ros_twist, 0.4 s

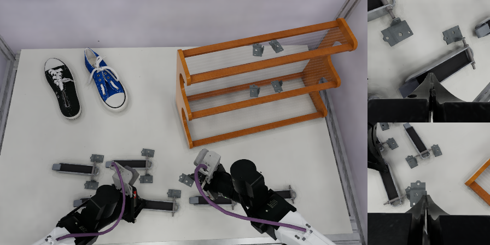R 235 -67 145, 48 77 -41, 85 -52 2, 2. L 192 77 34, 50 -65 -58, -49 -76 42, 0. Camera 7 2 1003, 41 -5 -91, -4 -100 4

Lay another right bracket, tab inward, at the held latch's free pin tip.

right_twist: {linear: {x: -0.094, y: 0.045, z: -0.054}, angular: {x: -0.01, y: 0.01, z: 0.33}}
right_gripper: {position: 0.000}
left_twist: {linear: {x: -0.002, y: -0.001, z: 0.000}, angular: {x: 0.00, y: 0.00, z: 0.00}}
left_gripper: {position: 0.000}
